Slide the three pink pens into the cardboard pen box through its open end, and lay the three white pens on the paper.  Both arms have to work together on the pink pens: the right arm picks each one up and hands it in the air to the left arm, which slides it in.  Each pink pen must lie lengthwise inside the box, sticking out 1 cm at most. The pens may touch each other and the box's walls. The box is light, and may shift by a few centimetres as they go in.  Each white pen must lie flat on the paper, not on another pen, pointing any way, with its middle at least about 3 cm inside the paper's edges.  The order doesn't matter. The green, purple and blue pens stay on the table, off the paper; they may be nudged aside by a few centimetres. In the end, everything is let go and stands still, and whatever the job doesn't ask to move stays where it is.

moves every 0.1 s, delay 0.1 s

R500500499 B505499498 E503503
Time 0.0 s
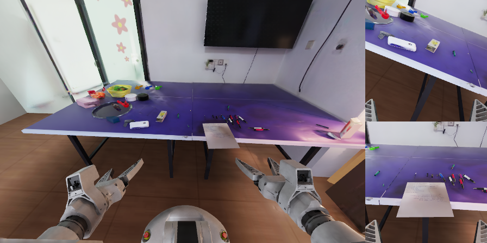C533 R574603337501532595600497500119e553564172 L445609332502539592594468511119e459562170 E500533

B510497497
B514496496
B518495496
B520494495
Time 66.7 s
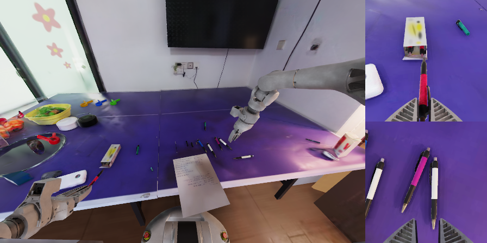C532 R580631401488596524587499549027e609522310 L398636327500565576600502498013e409551183 E500533

R507502501500503500500 L492503497500497499490
R506502501500503500500 L492502497499496499490
R505501500 L495501499
R503501499 L496500500
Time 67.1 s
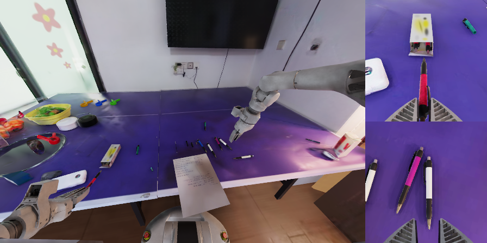C532 R582631402489596525589498546027e610523310 L395637326498565576600500502013e410552183 E500533

L498499501
hold
hold
hold
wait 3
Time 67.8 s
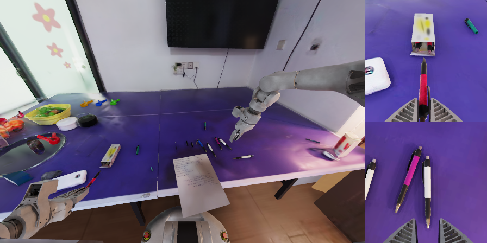C532 R583631402489596525589499545027e609523310 L395637326498565576600500503013e410552183 E500533

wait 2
R498503504 L500501503
R496507507 L500503507501500500490
R491514514 L500506515502500500490
R489519520 L499508521503500500490
R487522522500498500500 L497507527
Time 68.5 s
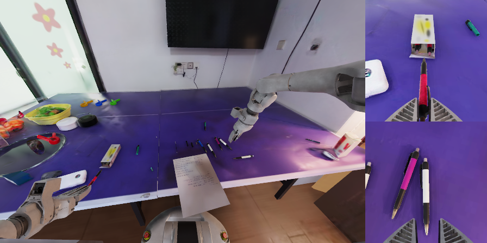C532 R582634404489596524590499544027e607525312 L395638329498565576600499503013e409554185 E500533

R487523521 L497507529
R490523515 L497507531502500501490
R492523509 L498507532
R496519503 L497507533505500501490
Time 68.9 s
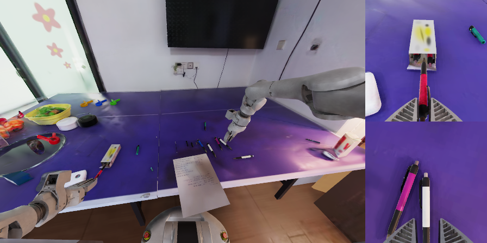C532 R578643413488596524589499545027e595533318 L395642341498562578600499504013e406563194 E500533

R497515500 L497508532508501501490
R499510500 L497508532509500501490
R499507501 L497507532508500501490
R499505501 L498504528506500501490
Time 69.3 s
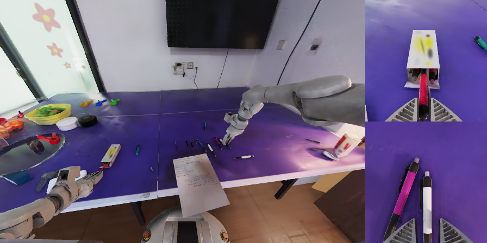C532 R578648413488596524589499545027e592537319 L394645353497555584600500504013e405570201 E500533

R499503500 L499502524505501501490
R500502500500499500473 L500501517503501501490
R500501501500499500473 L500501511
R500500501500499500491 L501501505
